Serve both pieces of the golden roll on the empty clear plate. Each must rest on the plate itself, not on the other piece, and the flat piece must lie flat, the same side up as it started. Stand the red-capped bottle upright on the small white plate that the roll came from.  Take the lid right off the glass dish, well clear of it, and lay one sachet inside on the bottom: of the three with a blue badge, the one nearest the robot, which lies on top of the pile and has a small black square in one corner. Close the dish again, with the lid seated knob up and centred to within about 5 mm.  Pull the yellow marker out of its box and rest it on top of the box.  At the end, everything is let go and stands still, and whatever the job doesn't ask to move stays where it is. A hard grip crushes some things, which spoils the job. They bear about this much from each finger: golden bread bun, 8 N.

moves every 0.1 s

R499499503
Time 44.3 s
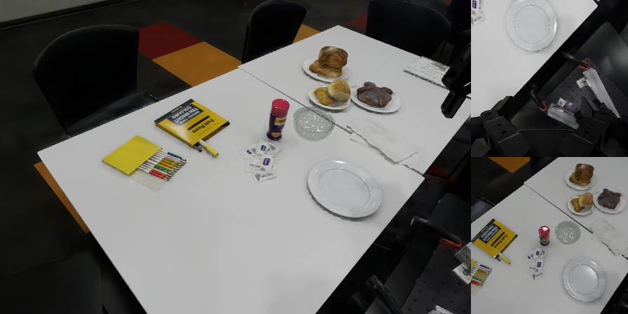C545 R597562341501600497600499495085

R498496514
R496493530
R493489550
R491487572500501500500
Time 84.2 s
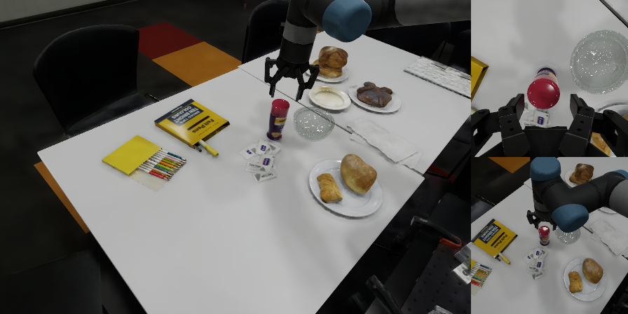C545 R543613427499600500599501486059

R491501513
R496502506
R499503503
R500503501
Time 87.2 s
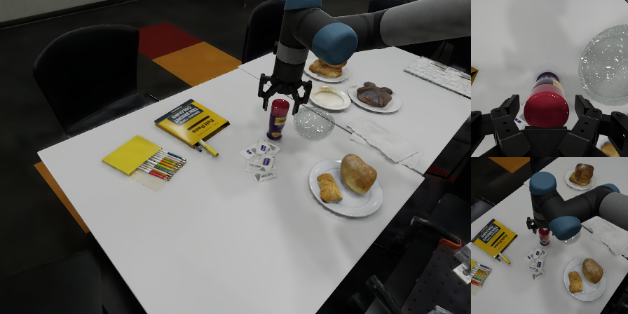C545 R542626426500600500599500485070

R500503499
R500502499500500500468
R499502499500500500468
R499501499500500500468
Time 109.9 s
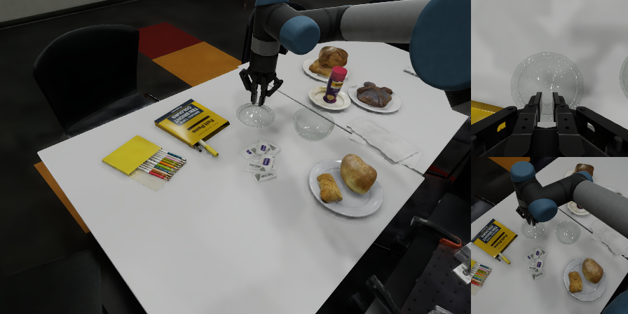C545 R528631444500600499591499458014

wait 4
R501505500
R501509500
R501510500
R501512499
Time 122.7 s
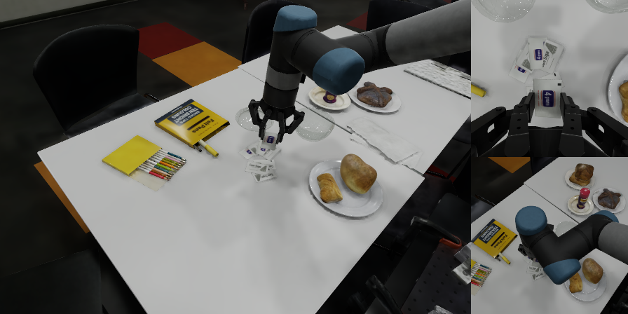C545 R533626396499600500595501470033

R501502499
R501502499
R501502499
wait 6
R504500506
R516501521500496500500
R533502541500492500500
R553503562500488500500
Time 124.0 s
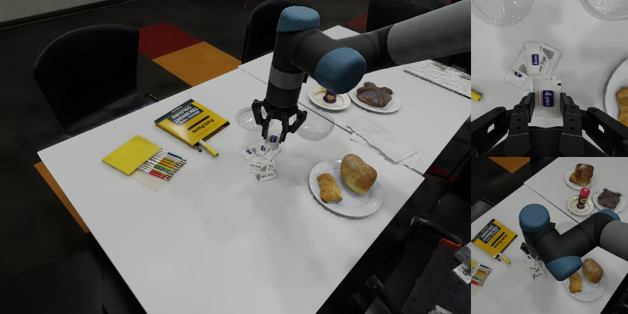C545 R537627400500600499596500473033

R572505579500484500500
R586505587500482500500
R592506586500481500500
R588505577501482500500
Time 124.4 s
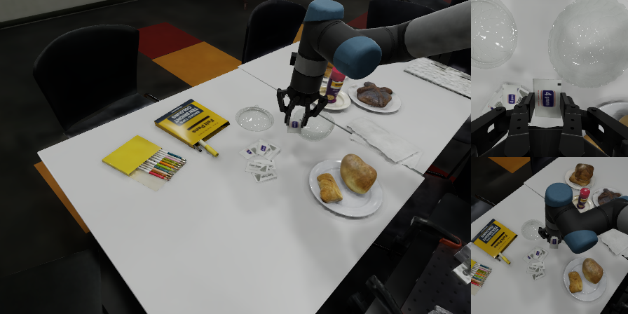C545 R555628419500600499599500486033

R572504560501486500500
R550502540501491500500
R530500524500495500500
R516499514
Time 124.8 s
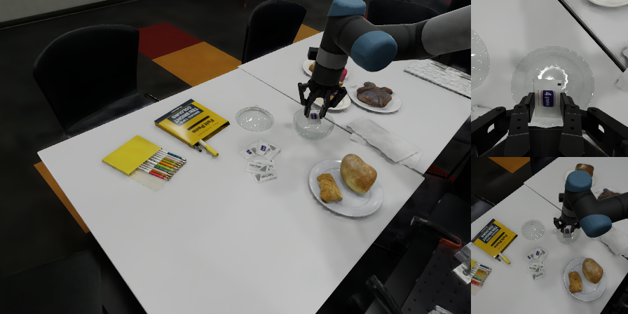C545 R569629430500600499600500496033

R508498508
R504498505
R502498503
R501498502
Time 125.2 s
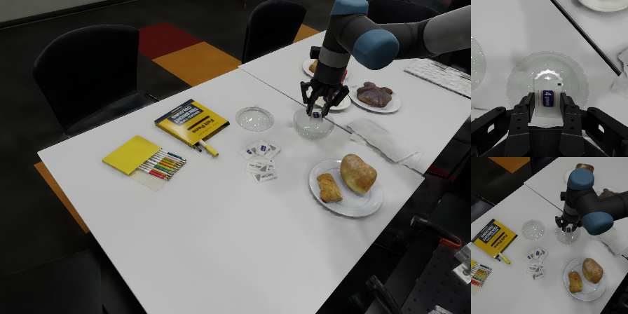C545 R571629431500600499600500496033

hold
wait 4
R499506500
R499512500
R499517500
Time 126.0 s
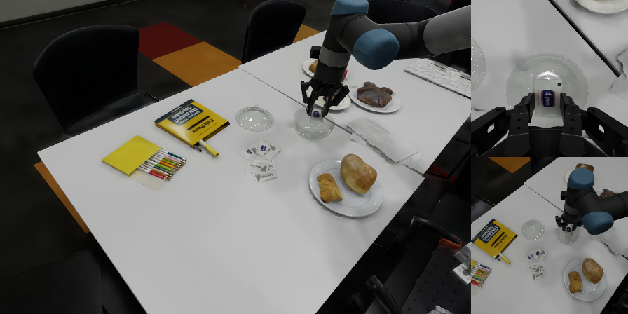C545 R571630432500600499600500496033

R500522499
R500525498
R500526498
R500527498
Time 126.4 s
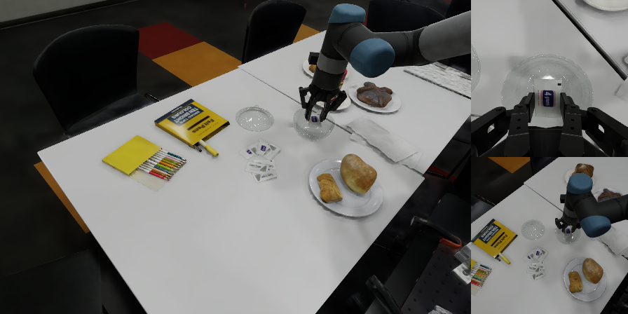C545 R571635432500600500600500496033

R500527498
R500525498
R500523498
R500519498
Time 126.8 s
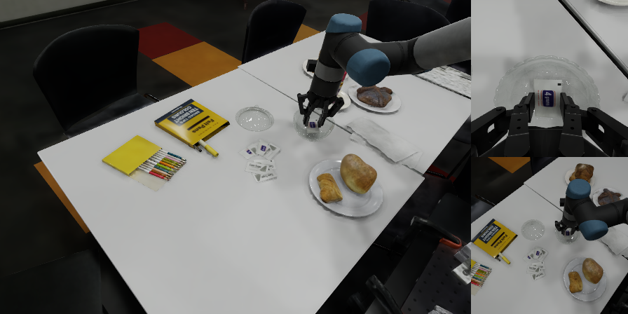C545 R571640432500600500600500496033

R500517498
R500514498
R500512498
R500509498
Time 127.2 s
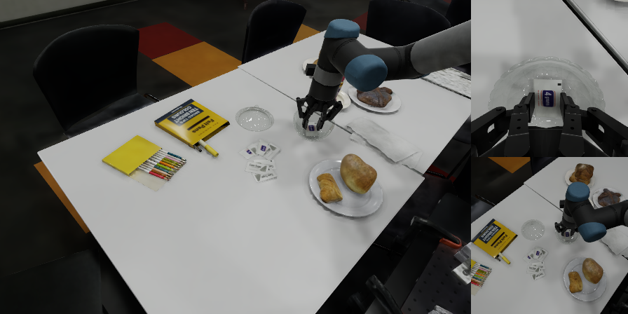C545 R571643432500600500600500496033

R500507498
R500505497500500500509
R500504497500500500509
R500503498500500500509
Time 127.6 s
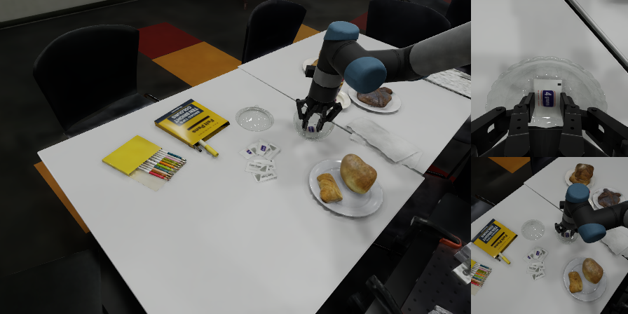C545 R571644432500600500600500496037

R500502498500500500509
hold
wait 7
R500495501
R500491501
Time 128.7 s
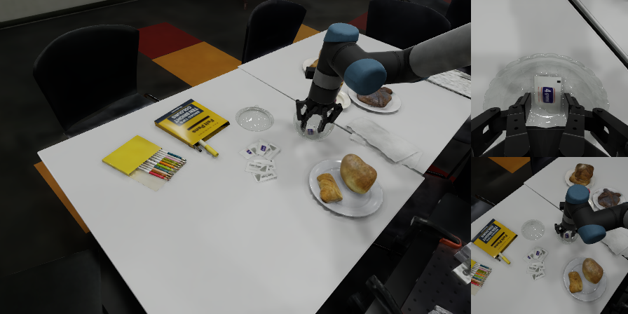C545 R571645431500600499600500496042

R500479501
R500467501
R500456502
R500450502
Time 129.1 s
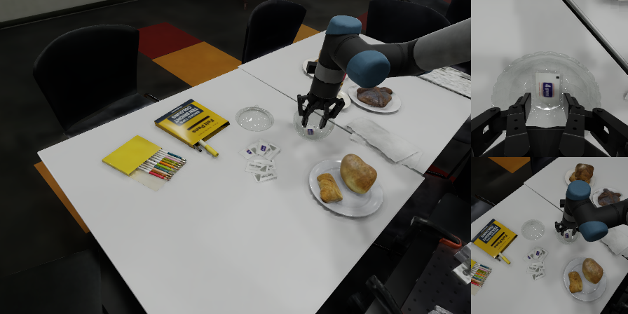C545 R571639431500600499600500496042

R500459502
R500470502
R500481502
R500489502
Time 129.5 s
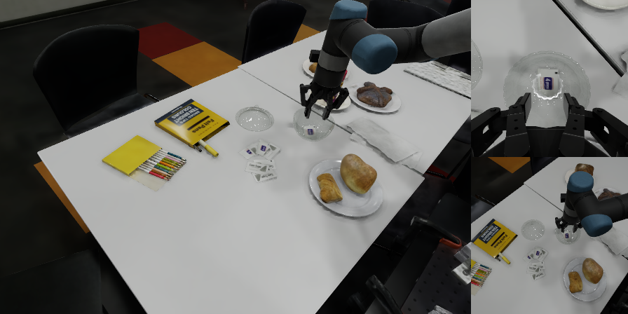C545 R571631431500600499600500496042

R500493502
R500497502
hold
R500502501
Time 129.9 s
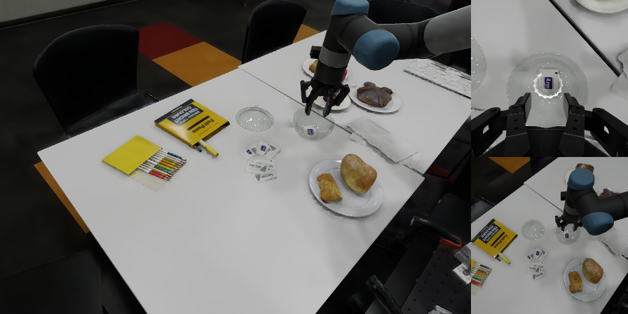C545 R571629432500600500600500496042

R500503500
R500503500
R500503500
R500503499
R500504499
R500503499
R500503499
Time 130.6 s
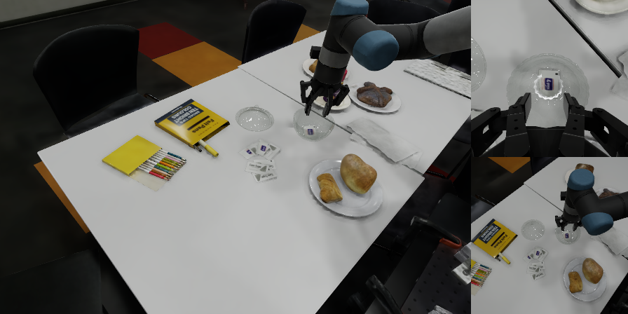C545 R570630432500600500600500496042

R500502499
hold
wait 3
R495499502500497500500
R480498510500491500500
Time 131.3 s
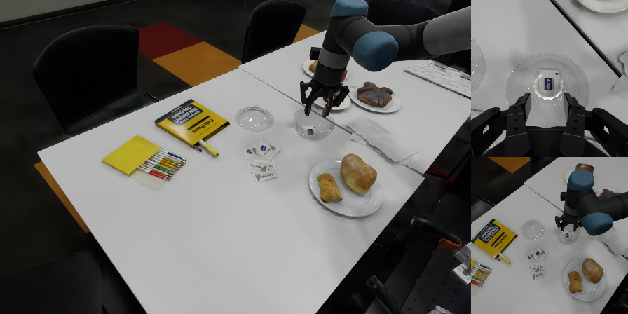C545 R570630432500600500600500497042

R458497520500482500500
R433496529500472500500
R412495534500464500500
R398495533500459500500
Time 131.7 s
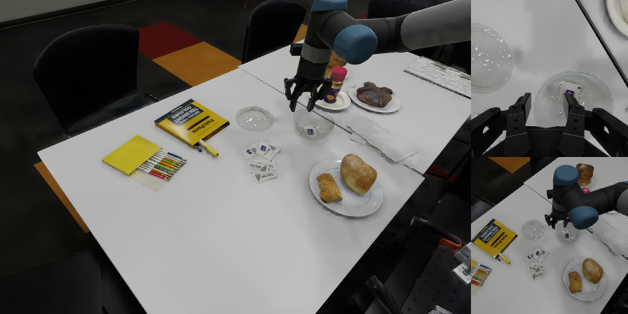C545 R557630438500600499599500517042

R394495527500459500500
R401496519501462500500
R421497512501470500500
R446498506501480500500
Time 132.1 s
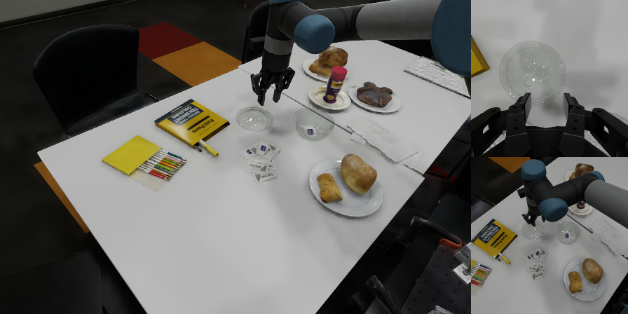C545 R534629443500600499589500546042

R468498503500488500500
R483498502500494500500
R492498501500497500500
R496498501
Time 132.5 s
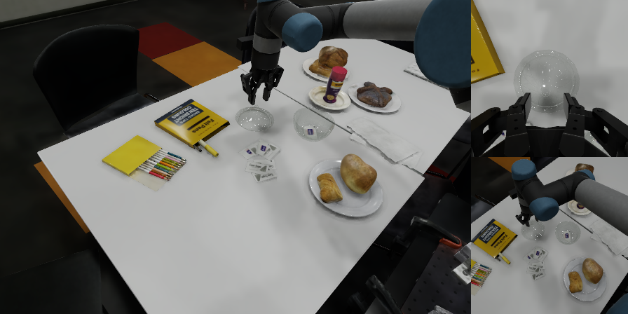C545 R528629443500600499585500552042

R498499501
R498499501
hold
hold
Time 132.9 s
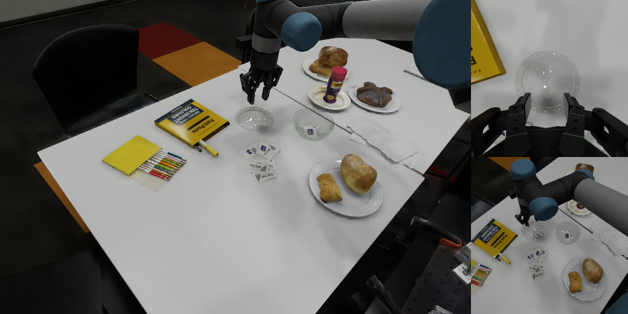C545 R528629444500600500585500553042

hold
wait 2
R500506500500500500492
R500512500500500500492
R500512500500500500492
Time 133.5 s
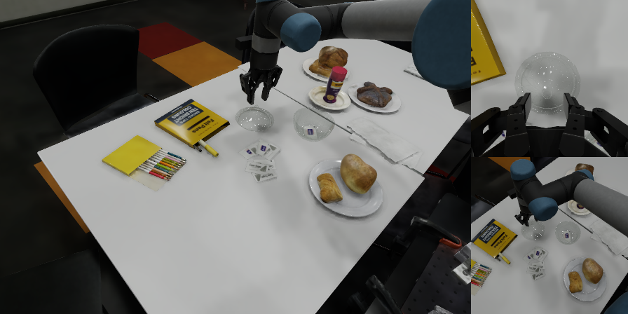C545 R527629444500600500585500553039

R500514500
R500514499
R500514499
R501514499
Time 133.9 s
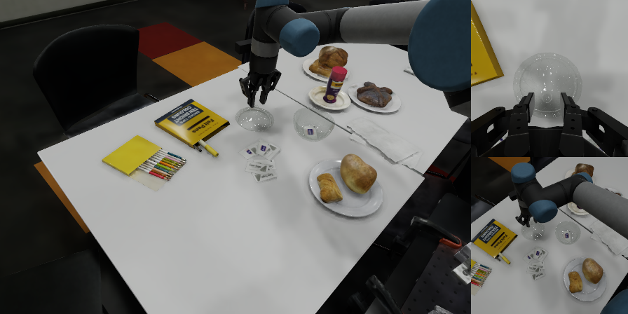C545 R527632444500600500585500553034

R501513499
R501511499
R501508499
R501506499
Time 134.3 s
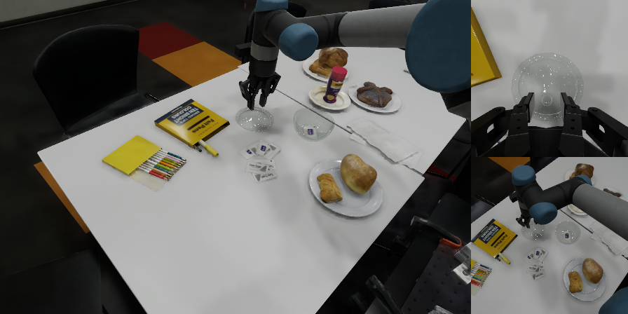C545 R527634444500600500585500553034

R501504499
R501503499
R501503499500500500472
R501502499500500500472
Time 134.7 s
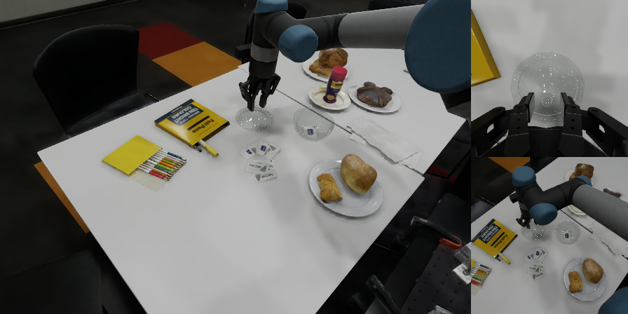C545 R527635444500600500585500553034

R500501500500500500472
hold
R500499500500500500484
R500497500500500500490
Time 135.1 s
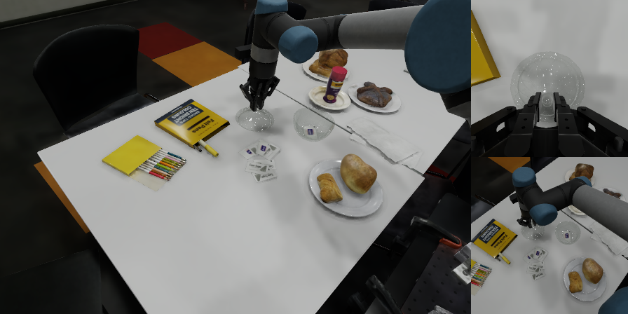C545 R528636443500600500585500553016

R500497500500500500490
R500497500500500500490
R500497500
R500497500
R500497500
R500497500
R500497500
R500497500
R500493500
R500489500
R500471500
R500454501
R500437501
R499426502
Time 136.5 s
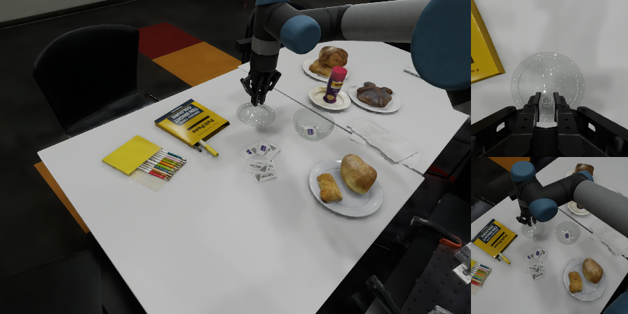C545 R528629443500600499585500553016

R499438502
R499453502
R499469502
R499480502
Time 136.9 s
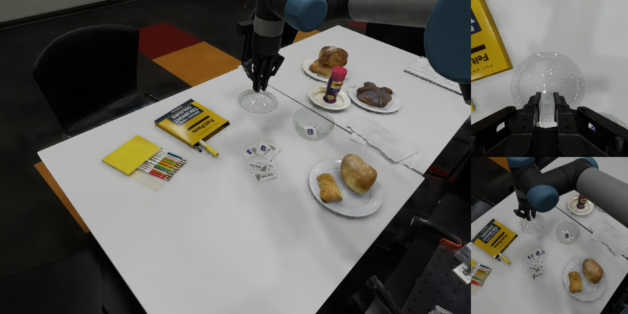C545 R528617443500600499585500553016

R499487502
R499494502
R500499501
R500503501
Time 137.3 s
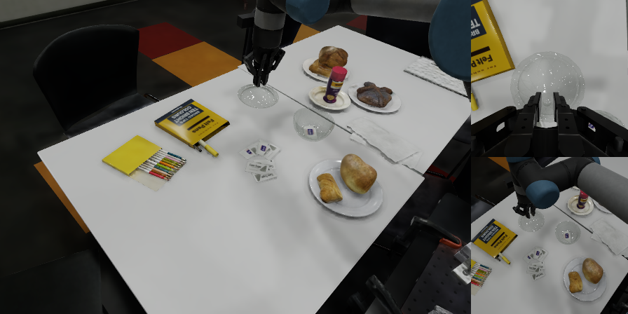C545 R528614444500600500585500553016

R500505500
R500505500
R500505499
R501505499
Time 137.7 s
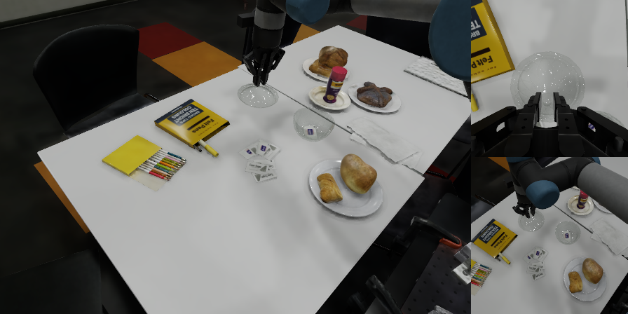C545 R527614444500600500585500553016

R501505499
R501504499
R501503499
R500502499
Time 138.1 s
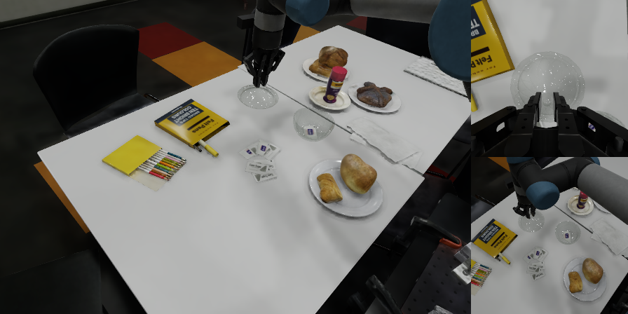C545 R528615444500600500585500553016

R500502500
hold
hold
hold
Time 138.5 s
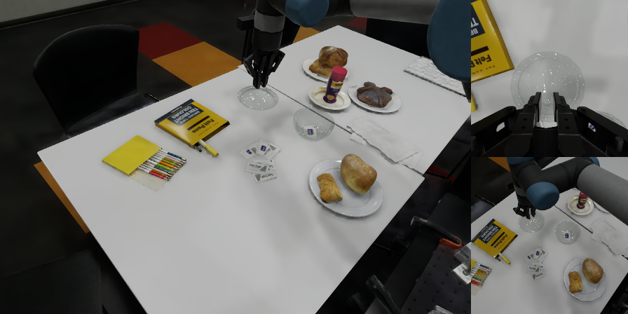C545 R528615443500600500585500553016

hold
R500498500
R500498500
R506498500
R522499499500502500490
R545499497500505500490
R570500491500508500490
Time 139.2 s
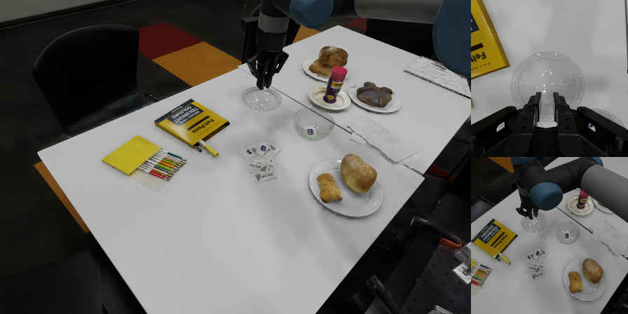C545 R532616443500600499586500552016

R591501483501510500490
R603503474501511500490
R605505467501511500490
R595505464501510500490
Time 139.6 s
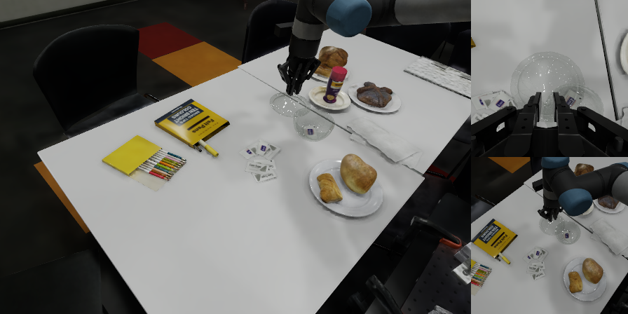C545 R555617438500600499590500544016

R575504468501508500490
R550502476500506500490
R530500485500503500490
R516499492
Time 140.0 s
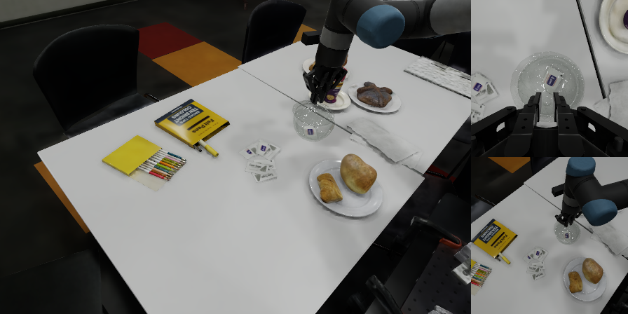C545 R569618432500600499592500539016

R508498496
R504498498
R502498499
R501498499
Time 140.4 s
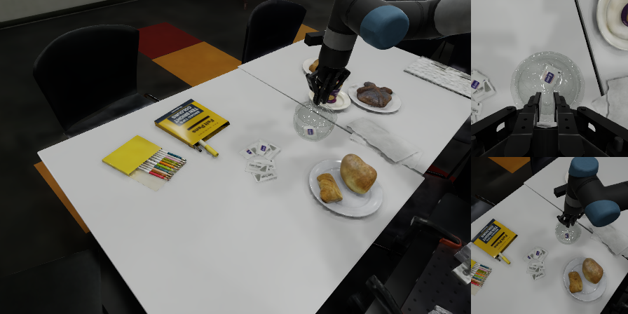C545 R570618432500600499592500539016

hold
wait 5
R499503500
R500505500
R500509500
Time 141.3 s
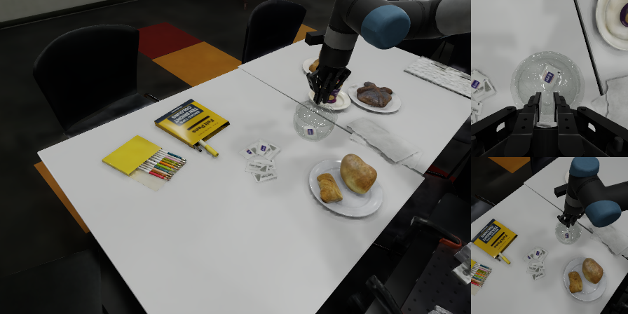C545 R571618431500600500592500539016

R500512500
R500514500
R500515500
R500514499
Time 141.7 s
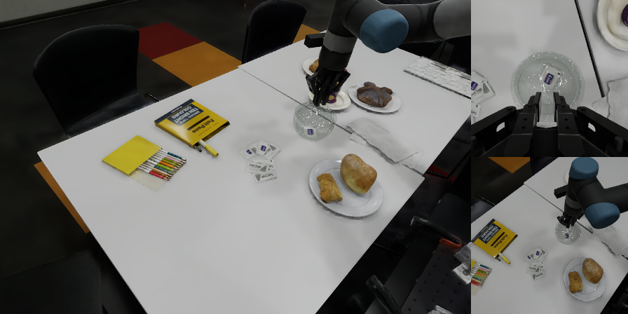C545 R571620432500600500592500539016

R500513499
R500511499
R500508499
R500507499
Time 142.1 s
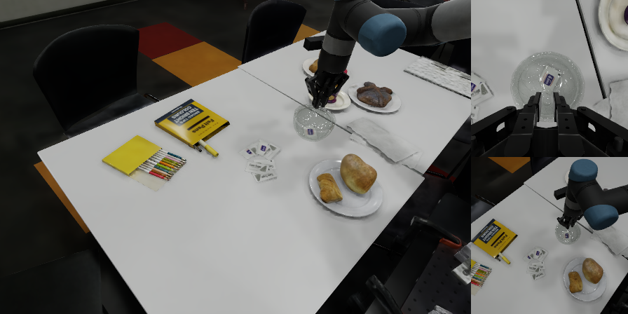C545 R571622432500600500592500539016

R500505499
R500505499500500500515
R500503499500500500515
R500502499500500500515
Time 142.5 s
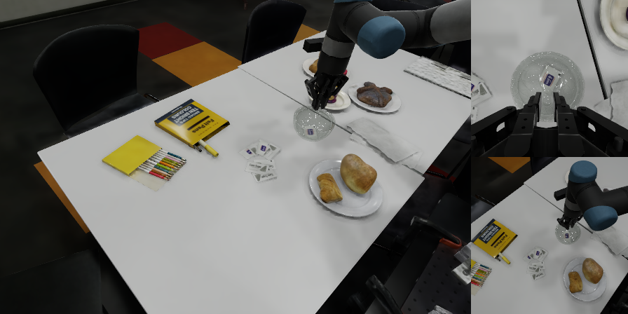C545 R571623432500600500592500539019

R500500500500500500515
R500500500500500500509
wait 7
R500495500
R500491500
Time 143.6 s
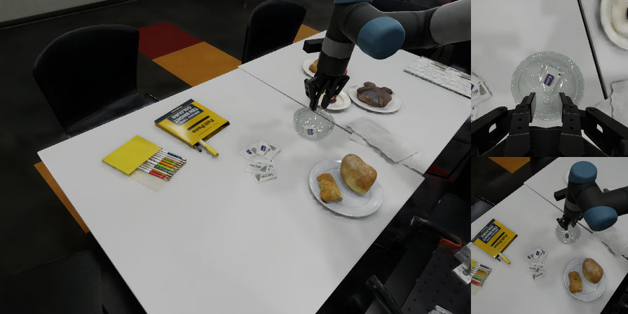C545 R571623431500600500592500539030

R500470500
R500449501
R499452501
R499461501
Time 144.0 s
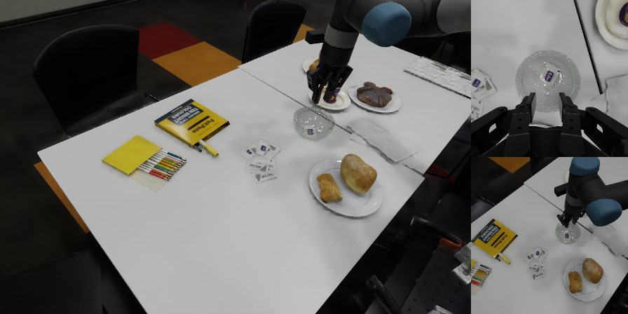C545 R571615431500600499592500539030

R499475501
R499485501
R499490501
R500494501
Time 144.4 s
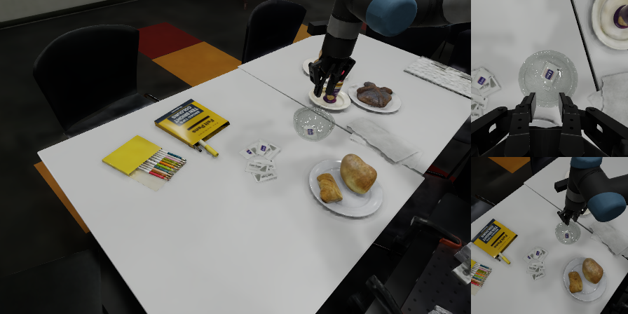C545 R571611431500600499592500539030

R500496501
hold
hold
R500502500
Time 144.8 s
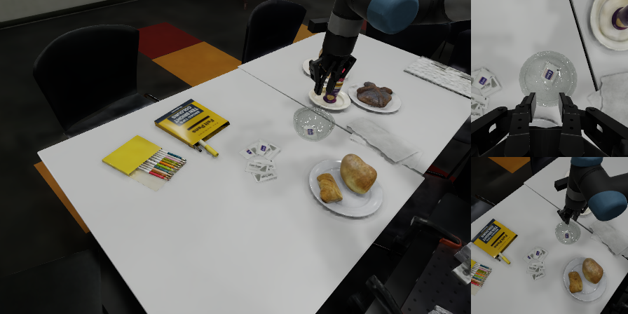C545 R571610432500600500592500539030

R500502500
R500502500
R500502500
R500502500
R500503500
R500503500
R500502499
R500502499
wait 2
R483506498500498500500
R439520492500490500500
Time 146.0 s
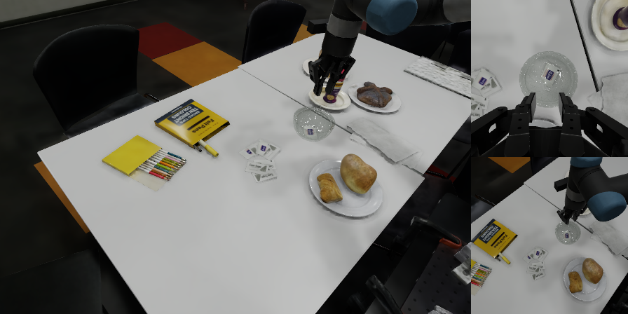C545 R569611431500600500592500540030

R379540478500481500500
R387537480500482500500
R343553458500475500500
R378542464500481500500
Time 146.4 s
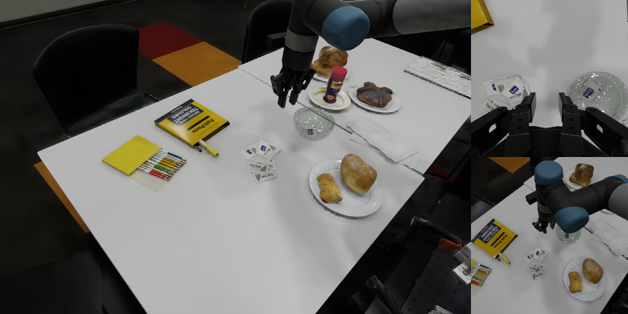C545 R542620426500600499585500553030

R409531471501486500500
R386542452501481500500
R413532461501486500500
R390544442501481500500
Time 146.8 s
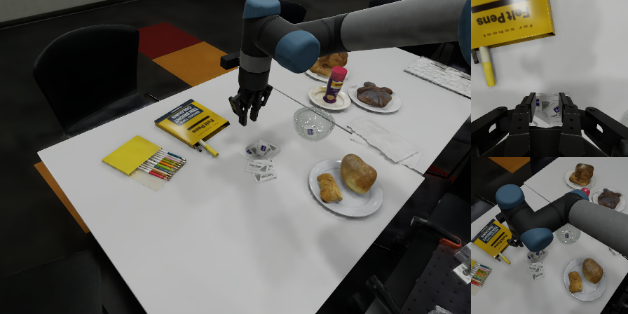C545 R517630416500600499576500565030

R415534453500486500500
R423532454500487500500
R447521467500491500500
R466513479500494500500
